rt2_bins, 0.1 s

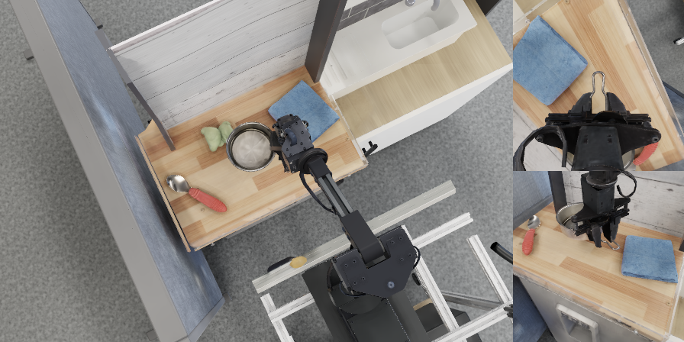R 283 -8 80, 2 -1 -100, -85 52 -2, 22. Camera 128 138 1053, 15 -7 -99, -46 -89 0

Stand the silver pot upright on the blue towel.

0 129 127 128 129 128 114 255
